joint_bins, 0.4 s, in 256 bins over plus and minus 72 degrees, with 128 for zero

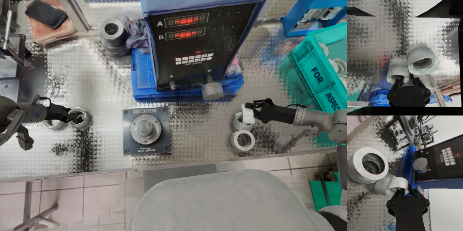R joints -31 39 27 -114 -11 -48 55, 316 -231 89, 45 79 -42, 51 17 85, 12. L joints -82 88 99 -100 131 -43 39, 390 390 25, 26 -25 -93, 67 74 -1, 22. Camera 131 43 756, 27 -3 -96, -12 -99 0

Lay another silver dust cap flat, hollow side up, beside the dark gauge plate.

128 134 129 121 137 135 132 0 124 132 125 124 132 123 135 97
